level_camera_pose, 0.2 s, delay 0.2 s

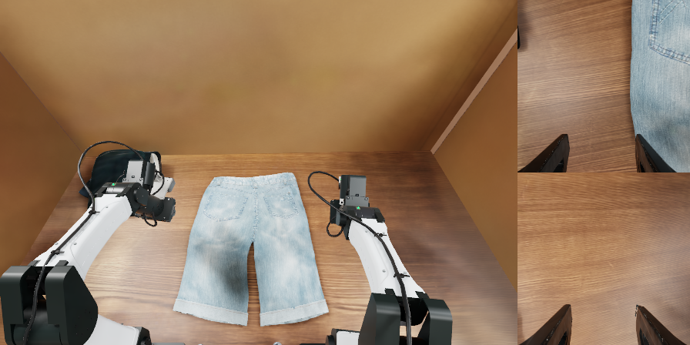R 256 676 403, 27 78 56, 96 -19 -20, 40. L -307 680 408, 5 93 37, 99 0 -14, 42. Camera 838, -2 77 64, 100 3 0
R564669351527578556596481480040 L423670352505593537599500486042

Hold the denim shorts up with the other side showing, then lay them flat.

R561670349522579557598482488042 L424669350505592539598502482042
